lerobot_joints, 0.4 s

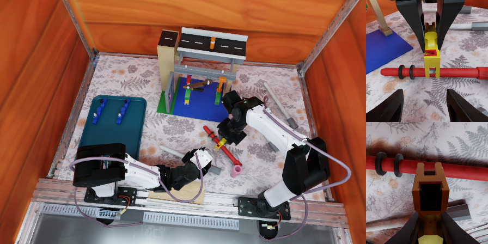R joints 31 93 70 -65 -11 71, 239 -134 98, -8 19 -98, -67 -74 -8, 18. L joints -80 95 31 41 -38 -7, 173 -67 104, 73 -61 -32, -67 -73 -13, 44. Camera -135 19 940, 47 2 -88, 8 -100 2
{"right_j1.pos": 31.1, "right_j2.pos": 93.4, "right_j3.pos": 69.9, "right_j4.pos": -65.1, "right_j5.pos": -11.4, "right_j6.pos": 71.0, "right_grip.pos": 20, "left_j1.pos": -80.1, "left_j2.pos": 95.0, "left_j3.pos": 30.5, "left_j4.pos": 40.9, "left_j5.pos": -37.8, "left_j6.pos": -6.7, "left_grip.pos": 49}

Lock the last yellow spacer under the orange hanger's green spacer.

{"right_j1.pos": 31.5, "right_j2.pos": 94.2, "right_j3.pos": 71.8, "right_j4.pos": -64.2, "right_j5.pos": -11.6, "right_j6.pos": 70.8, "right_grip.pos": 0, "left_j1.pos": -80.6, "left_j2.pos": 94.1, "left_j3.pos": 29.9, "left_j4.pos": 40.9, "left_j5.pos": -38.8, "left_j6.pos": -7.5, "left_grip.pos": 49}
